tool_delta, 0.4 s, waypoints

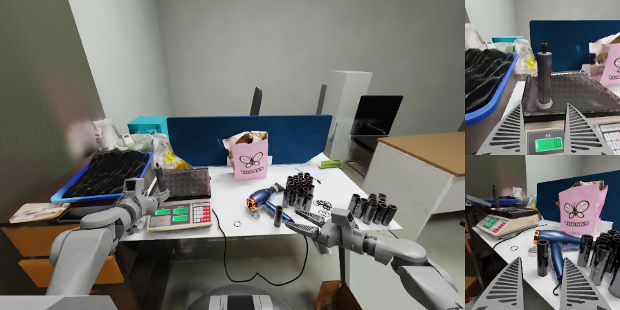R 244 570 552, -68 26 68, 70 0 71, 78. L -312 490 612, -1 41 91, 100 0 1, 80. Base. Camera 658, 0 46 89, 100 0 0

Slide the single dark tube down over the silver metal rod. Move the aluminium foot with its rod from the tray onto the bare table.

R499500503499499500494 L497500503501500499499 B502500500
